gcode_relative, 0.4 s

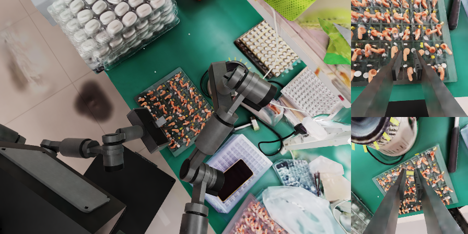R 605 -186 162, 15 7 -99, -75 -64 -16, 13. L 443 -88 68, 49 -26 -83, -40 -91 5, 19. Base. Camera 326 -194 903, 19 12 -98, 53 -85 0

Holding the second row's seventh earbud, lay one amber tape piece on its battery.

T1 G91 G1 X-18.7 Y12.2 Z-10.2 A-0.9 B0.4 C3.6 S9.7
T2 G91 G1 X0.2 Y-0.1 Z-2.1 A-0.1 B0.0 C0.0 S18.0
